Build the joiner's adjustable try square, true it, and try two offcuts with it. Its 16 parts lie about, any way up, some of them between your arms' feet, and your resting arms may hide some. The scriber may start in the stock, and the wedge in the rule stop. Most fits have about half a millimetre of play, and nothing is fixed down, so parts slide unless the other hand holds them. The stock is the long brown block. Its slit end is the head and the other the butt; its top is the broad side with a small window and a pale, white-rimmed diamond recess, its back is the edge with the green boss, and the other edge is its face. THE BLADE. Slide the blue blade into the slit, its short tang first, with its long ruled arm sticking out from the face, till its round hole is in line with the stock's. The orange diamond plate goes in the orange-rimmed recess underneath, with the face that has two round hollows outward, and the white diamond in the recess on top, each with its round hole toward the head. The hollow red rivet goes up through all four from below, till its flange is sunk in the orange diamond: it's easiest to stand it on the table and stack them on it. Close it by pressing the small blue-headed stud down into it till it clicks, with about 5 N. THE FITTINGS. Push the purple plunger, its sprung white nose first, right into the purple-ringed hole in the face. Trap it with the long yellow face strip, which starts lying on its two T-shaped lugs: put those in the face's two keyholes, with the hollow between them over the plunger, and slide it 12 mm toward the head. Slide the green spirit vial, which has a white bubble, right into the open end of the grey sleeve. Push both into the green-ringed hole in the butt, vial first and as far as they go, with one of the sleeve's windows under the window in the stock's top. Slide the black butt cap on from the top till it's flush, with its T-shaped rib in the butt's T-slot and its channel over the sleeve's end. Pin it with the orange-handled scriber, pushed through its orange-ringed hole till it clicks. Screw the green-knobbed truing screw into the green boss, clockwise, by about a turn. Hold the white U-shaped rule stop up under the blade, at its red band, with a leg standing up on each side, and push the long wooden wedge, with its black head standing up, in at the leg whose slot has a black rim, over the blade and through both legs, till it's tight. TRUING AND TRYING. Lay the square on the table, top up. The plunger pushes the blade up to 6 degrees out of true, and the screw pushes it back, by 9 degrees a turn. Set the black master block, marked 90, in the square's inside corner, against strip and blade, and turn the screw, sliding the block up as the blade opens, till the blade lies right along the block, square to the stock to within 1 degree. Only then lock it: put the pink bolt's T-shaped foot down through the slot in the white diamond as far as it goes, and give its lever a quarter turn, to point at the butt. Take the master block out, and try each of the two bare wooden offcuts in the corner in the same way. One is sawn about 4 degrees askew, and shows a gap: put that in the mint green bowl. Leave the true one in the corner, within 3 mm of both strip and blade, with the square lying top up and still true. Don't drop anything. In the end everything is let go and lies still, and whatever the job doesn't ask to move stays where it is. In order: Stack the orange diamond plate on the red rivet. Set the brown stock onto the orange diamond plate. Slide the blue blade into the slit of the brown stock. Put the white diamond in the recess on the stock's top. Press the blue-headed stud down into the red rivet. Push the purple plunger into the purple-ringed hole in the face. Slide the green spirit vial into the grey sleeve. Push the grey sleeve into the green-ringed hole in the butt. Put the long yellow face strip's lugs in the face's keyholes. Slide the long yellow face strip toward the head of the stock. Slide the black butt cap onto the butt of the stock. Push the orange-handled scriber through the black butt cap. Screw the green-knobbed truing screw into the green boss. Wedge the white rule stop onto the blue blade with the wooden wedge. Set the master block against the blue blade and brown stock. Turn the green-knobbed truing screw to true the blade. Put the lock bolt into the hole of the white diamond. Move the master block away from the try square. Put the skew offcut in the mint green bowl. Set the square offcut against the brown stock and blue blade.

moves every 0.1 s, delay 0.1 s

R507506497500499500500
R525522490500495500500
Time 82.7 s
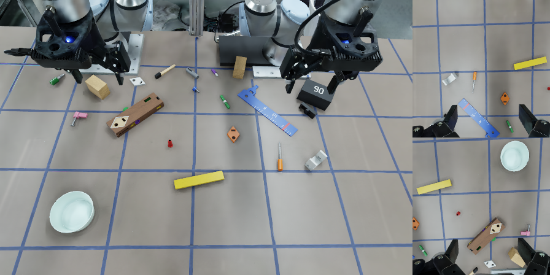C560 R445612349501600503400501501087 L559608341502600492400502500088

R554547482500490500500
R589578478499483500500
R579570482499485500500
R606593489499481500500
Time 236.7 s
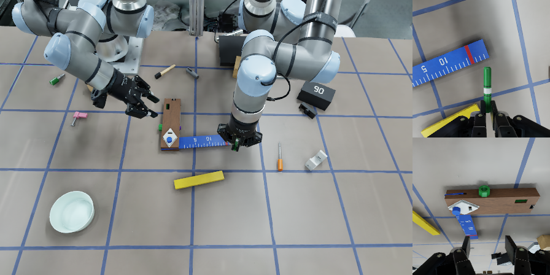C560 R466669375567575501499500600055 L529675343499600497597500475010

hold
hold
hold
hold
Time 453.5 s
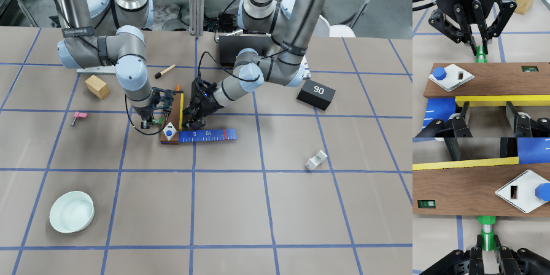C560 R456697382500598521500521402019 L486697383433574500500500600056

R500500501516501500508
R500500501509500500508
R500500500505500500508
R500501500495500500500
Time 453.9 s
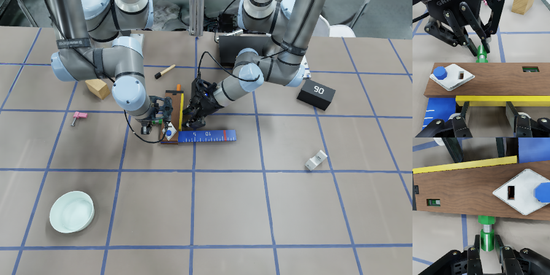C560 R456697382500593536499536407027 L486697383433574500500500600056

R500501500486500500500
R500501500478500500500
R501500500473500500500
R501500500470500500500
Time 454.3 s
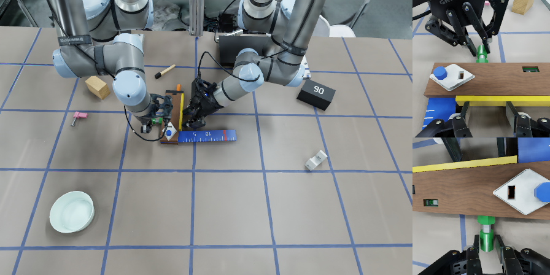C560 R456698382500596528499528404027 L486697383433574500500500600056

R501499500469500499500
R500499500469500499500
R500498500469500499500
R500498500468500500500
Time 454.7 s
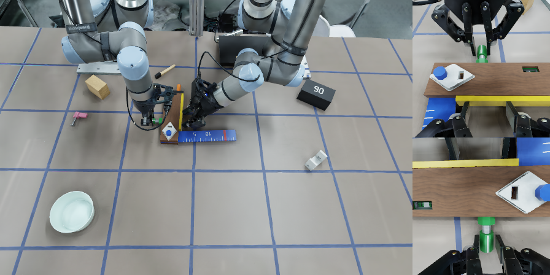C560 R456698381500600504499504400027 L486697383433574500500500600056

R500498500468500500500
R500498501468500500500
R500498501468500500500
R500498502476500500472
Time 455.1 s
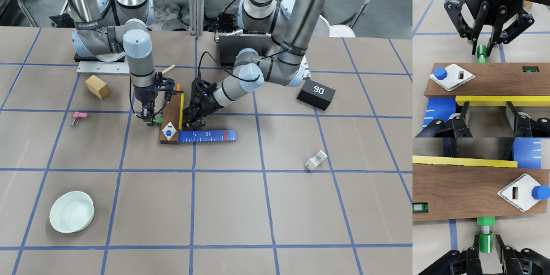C560 R456698381500597477499477403027 L486697383433574500500500600056

R499498502484500500472
R499498502491500500472
R499499502496500500490
R500499502505500500479
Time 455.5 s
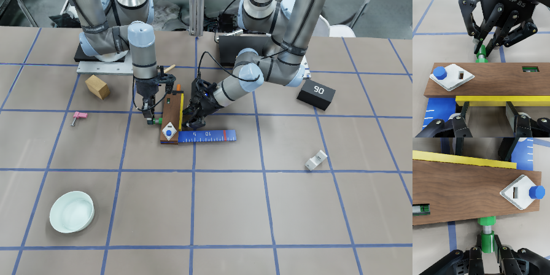C560 R456698381499593462500462407021 L486697383433574500500500600056

R500499502514500500479
R500499502521500500479
R501499501526500500490
R501498501529500500490
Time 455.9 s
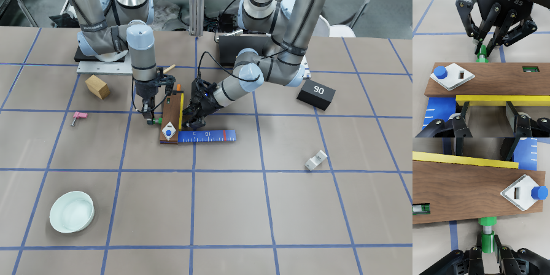C560 R456698381499596470500470404020 L486697383433574500500500600056

R501498501530500500490
R500497501531500500490
R500497501531500500490
R500497501531500500490
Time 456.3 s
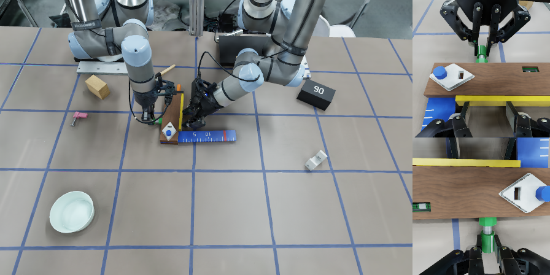C560 R456698382499600495500495400020 L486697383433574500500500600056

R500497501531500500490
R501498501531500500490
R501498501531501500490
R501498501524501500514
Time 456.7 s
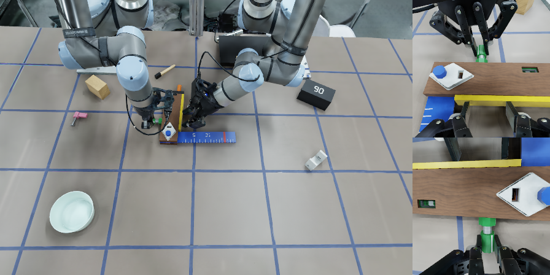C560 R457698382499597524500524403020 L486697383433574500500500600056

R500498501516501500507
R500498500510500500507
R500498500505500500507
R500499500495500499500
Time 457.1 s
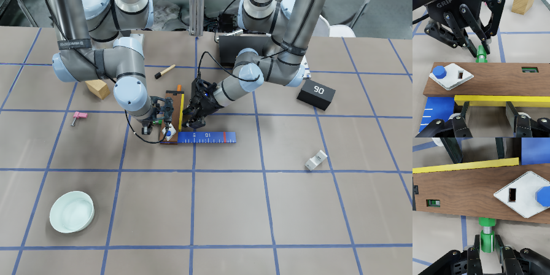C560 R457698382499593536499536407027 L486697383433574500500500600056

R500499500486500499500
R500500500478500499500
R500499500473500499500
R500499500470500500500
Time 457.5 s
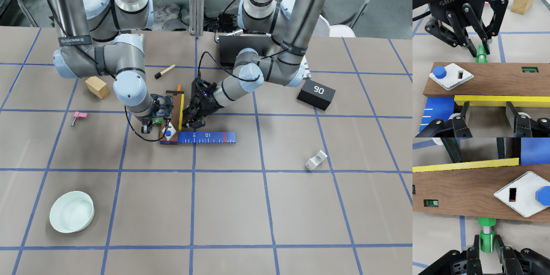C560 R457698382500596528499528404027 L486697383433574500500500600056

R500498500469500500500
R500498500469500500500
R500498500468500500500
R500498500468500499500
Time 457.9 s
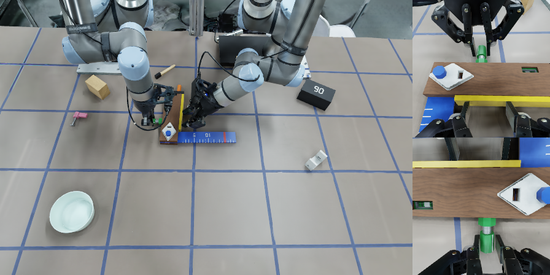C560 R457698381500600504500504400027 L486697383433574500500500600056

R500497501468500499500
R500497501468500499500
R500497501469500499500
R500497502476500500500
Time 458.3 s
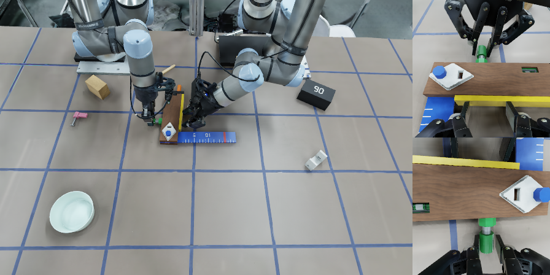C560 R457698381500597474500474403027 L486697383433574500500500600056

R500497502484500500500
R499497502491500500500
R499498502495500500500
hold
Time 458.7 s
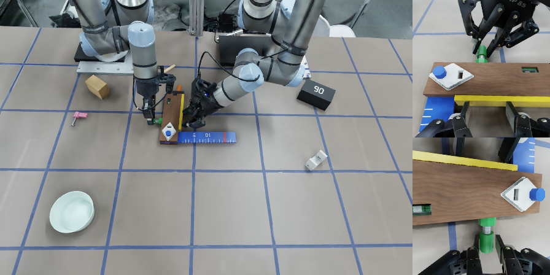C560 R457697381500592462500462408027 L486697383433574500500500600056

hold
hold
hold
hold
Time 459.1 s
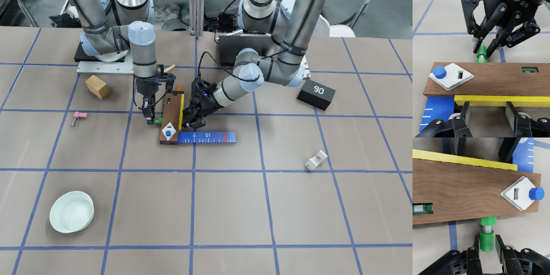C560 R456697381500592460500460408027 L486697383433574500500500600056

hold
R500500500501502500500
R499500500501504500500
R499500500501503500472
R500499499500503500472
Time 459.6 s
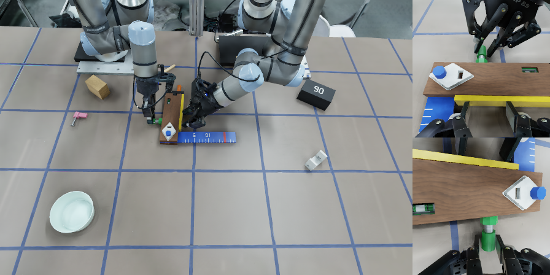C560 R456698382499592461498461408027 L486697383433574500500500600056

R500499499500501500472
hold
R500500500507500500479
R501500500515500500479
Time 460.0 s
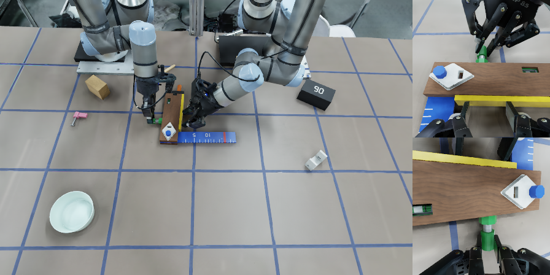C560 R456697382498592461497461408020 L486697383433574500500500600056

R501500500522500499479
R501500501526500499490
R501499501529500499490
R501499501530500499490
